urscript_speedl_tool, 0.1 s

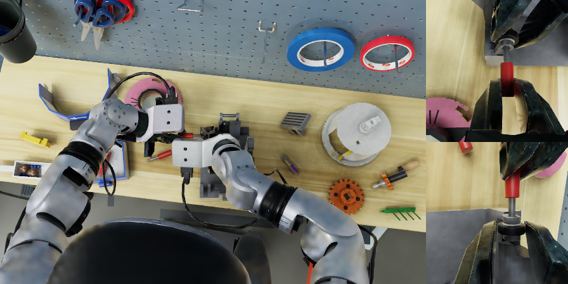R -14 750 188, -34 81 47, 0 -51 86, 24. L -64 750 192, 66 75 -1, 0 -1 -100, 11. Camera 811, 0 97 23, 100 0 0

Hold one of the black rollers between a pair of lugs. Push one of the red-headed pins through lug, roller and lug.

speedl(in_tool([0.005, 0.003, 0.002, -0.04, -0.03, 0.04]), a=5) # right
rq_move(136) # right
speedl(in_tool([-0.008, -0.002, -0.009, -0.01, -0.02, 0.00]), a=5) # left
rq_move(255) # left
